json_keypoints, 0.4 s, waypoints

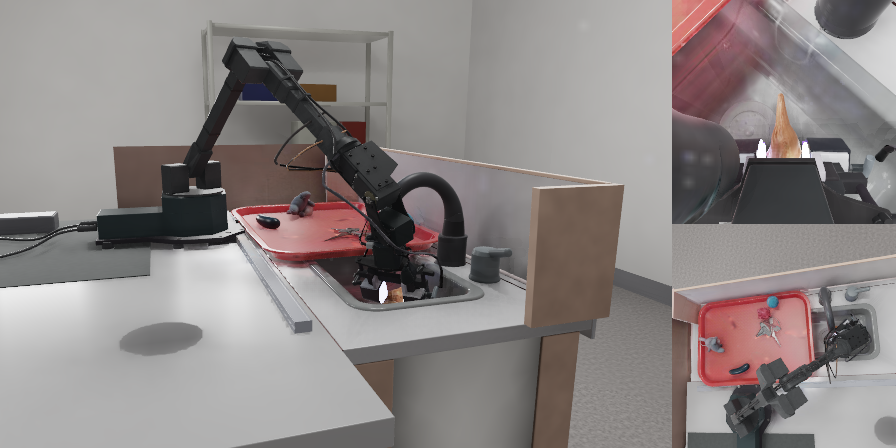R 256 -295 -31, 29 28 -92, 70 -72 0, 29. Camera -30 -948 221, 28 94 -20, 96 -29 1
{"arm": {"points": [220.9, -328.1, 79.3, 238.3, -277.3, -30.9, 272.8, -312.7, -30.7]}}

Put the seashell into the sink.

{"arm": {"points": [221.7, -324.9, 72.7, 236.2, -269.7, -37.1, 278.0, -313.5, -36.9]}}
